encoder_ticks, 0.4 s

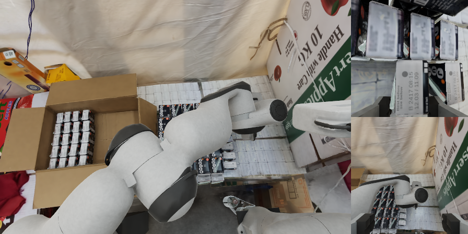R joints 2 -77 5 -149 2 105 50, 237 -271 560, 55 0 -83, 0 -100 0, 78. L joints -52 58 -7 -73 36 134 -123, 443 -313 53, 34 7 -94, 94 -5 34, 38. Camera 111 12 859, 40 -3 -91, -9 -100 0
2073,1170,2101,354,2074,3247,2613,78,1458,2707,1963,1212,2455,3569,645,38

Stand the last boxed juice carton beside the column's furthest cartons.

2073,1170,2101,354,2074,3247,2613,78,1474,2628,1937,1144,2435,3549,659,40
